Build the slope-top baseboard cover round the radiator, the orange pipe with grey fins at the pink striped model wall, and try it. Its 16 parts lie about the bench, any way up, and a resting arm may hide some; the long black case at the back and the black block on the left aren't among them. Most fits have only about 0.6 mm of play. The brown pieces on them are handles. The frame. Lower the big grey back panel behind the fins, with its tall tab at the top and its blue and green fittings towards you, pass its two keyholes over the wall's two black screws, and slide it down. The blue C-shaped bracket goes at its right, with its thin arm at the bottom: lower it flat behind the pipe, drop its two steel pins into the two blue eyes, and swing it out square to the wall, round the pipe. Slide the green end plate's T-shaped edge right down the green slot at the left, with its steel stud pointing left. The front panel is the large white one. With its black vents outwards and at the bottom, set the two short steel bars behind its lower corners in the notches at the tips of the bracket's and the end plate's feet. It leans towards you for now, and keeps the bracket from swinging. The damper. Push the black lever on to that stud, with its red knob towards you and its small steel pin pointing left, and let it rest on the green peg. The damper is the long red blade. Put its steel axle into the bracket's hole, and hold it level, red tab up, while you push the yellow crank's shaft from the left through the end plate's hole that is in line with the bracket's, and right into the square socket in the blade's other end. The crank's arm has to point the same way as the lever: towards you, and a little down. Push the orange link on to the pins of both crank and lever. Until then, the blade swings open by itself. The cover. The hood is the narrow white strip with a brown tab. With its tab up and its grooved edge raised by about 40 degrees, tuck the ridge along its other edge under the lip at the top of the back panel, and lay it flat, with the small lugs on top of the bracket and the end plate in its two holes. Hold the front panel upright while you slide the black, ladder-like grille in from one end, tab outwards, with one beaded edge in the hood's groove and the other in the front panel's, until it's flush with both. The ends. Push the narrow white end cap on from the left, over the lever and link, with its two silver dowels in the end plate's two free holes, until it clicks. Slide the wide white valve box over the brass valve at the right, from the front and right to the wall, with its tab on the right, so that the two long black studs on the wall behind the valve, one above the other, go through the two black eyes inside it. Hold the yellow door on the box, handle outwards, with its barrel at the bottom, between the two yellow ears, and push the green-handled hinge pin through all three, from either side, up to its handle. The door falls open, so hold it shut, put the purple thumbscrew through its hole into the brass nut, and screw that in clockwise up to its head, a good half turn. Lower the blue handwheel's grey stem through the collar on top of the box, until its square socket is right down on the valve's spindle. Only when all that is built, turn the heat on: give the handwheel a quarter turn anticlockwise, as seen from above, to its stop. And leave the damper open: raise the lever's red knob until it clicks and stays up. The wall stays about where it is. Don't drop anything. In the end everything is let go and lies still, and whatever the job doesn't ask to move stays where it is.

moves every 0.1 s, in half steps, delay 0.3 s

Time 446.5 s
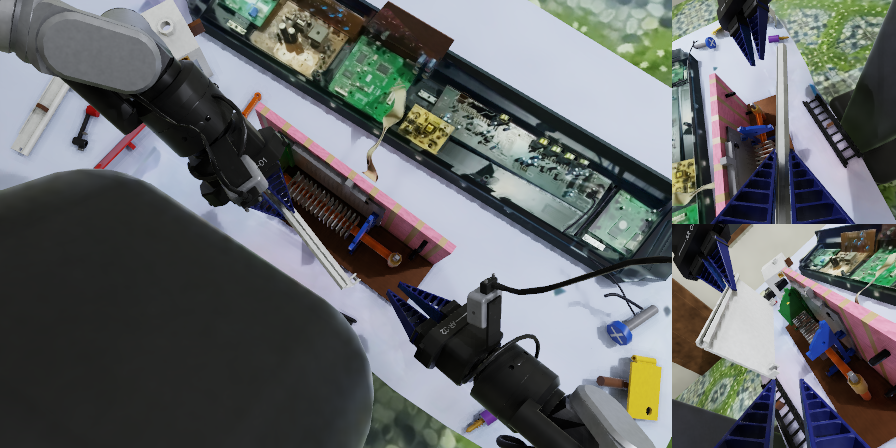C580 R519706263439533572577544546023e566624178 L482693287558565451426517435013e389607319

R489612472521532448500 L503608527499486506490
R497566481510520472500 L508562523499492503490
R503526486498508494500 L499520510
R509502499
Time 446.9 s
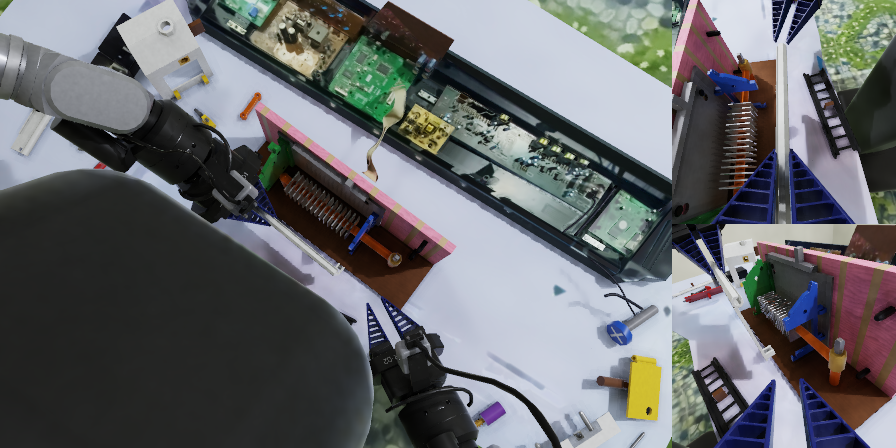C580 R514728260468532589594500534023e545640165 L478715291562567460438512423013e387616315

hold
hold
L504502502
L506502506
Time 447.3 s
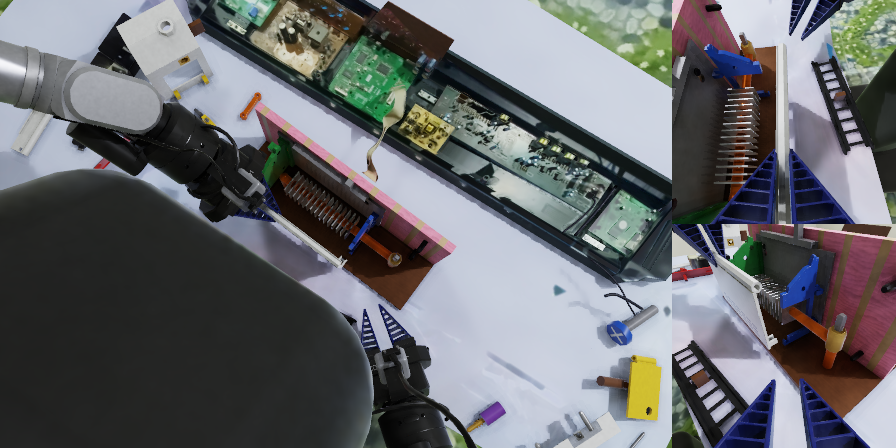C580 R514731258472533590595498531023e535644163 L478718292562568461439510422013e389621314

L506502506
L507500507498500501490
L507500507
L508500509
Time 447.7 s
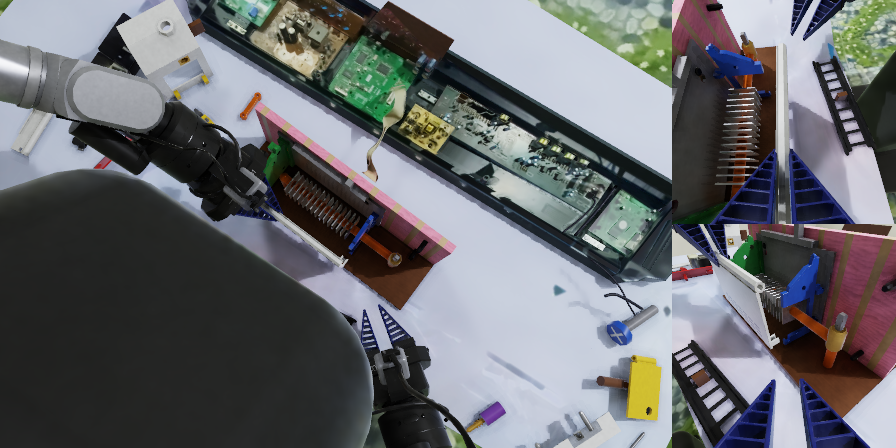C580 R514731258472533590595498531023e535644163 L479718293562568461439510422013e389621314

L504502502
hold
hold
hold
